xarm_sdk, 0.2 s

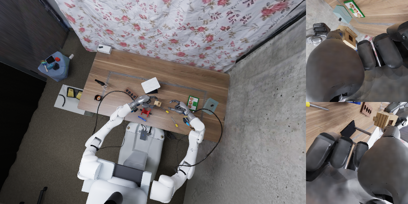R 520 -173 256, -15 93 -32, -83 5 55, 50, tips -32 -140 236, -29 -200 235, 0 -139 141, 17 -145 132, 34 -150 121. L 514 -57 234, -7 -86 -51, 100 -4 -9, 32, tips -42 148 234, -42 191 234, -8 139 139, 10 147 132, 30 150 125. Camera 310 -83 1305, 19 5 -98, 25 -97 0
right.set_servo_cartesian([520.3, -172.8, 255.5, 120.2, 50.3, -146.6])
right.set_gripper_position(448)
right.move_thumb(-31.6, -139.7, 236.4)
right.move_index(-29.0, -200.2, 235.2)
right.move_middle(-0.3, -138.9, 141.4)
right.move_ring(17.4, -144.6, 131.6)
right.move_little(34.0, -149.8, 121.2)
left.set_servo_cartesian([514.1, -56.8, 234.1, -170.4, 59.0, 96.2])
left.set_gripper_position(278)
left.move_thumb(-41.8, 148.0, 234.2)
left.move_index(-42.0, 191.4, 234.2)
left.move_middle(-8.4, 139.1, 139.3)
left.move_ring(9.9, 146.7, 132.5)
left.move_little(30.1, 149.7, 124.9)

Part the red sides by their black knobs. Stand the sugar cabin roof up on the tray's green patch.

right.set_servo_cartesian([533.5, -193.9, 283.4, 115.7, 54.7, -151.6])
right.set_gripper_position(473)
right.move_thumb(-31.3, -140.6, 236.3)
left.set_servo_cartesian([525.1, -68.9, 246.3, -167.6, 64.5, 99.7])
left.set_gripper_position(0)
left.move_thumb(-41.8, 147.9, 234.3)
left.move_middle(-8.4, 139.1, 139.4)
